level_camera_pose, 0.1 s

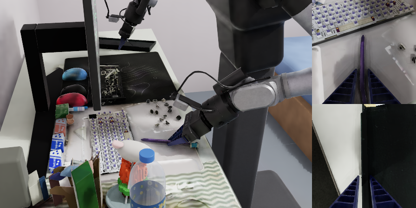R -179 674 1725, -49 87 10, 20 0 98, 22. L 43 677 938, -76 63 14, 18 1 98, 23. Camera 688, 0 50 87, 100 0 0
R455668681451587510520500598022 L511669485424563514518501598023

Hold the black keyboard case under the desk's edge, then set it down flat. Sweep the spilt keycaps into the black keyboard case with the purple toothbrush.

R455669681452587510521500598000 L511669485424563514518501598000
